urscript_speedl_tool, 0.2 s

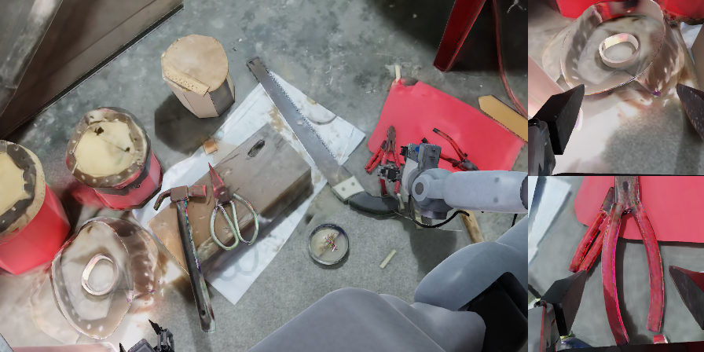R 336 1414 505, -11 88 46, 98 17 -9, 71. L -271 1255 80, -51 60 61, 77 0 64, 74. Camera 1452, 0 95 33, 100 0 0

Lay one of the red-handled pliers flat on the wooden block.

speedl(in_tool([-0.027, 0.005, 0.050, 0.00, 0.00, 0.02]), a=5) # right
rq_move(75) # right
speedl(in_tool([0.000, 0.000, 0.000, 0.00, 0.00, 0.00]), a=5) # left
rq_move(67) # left
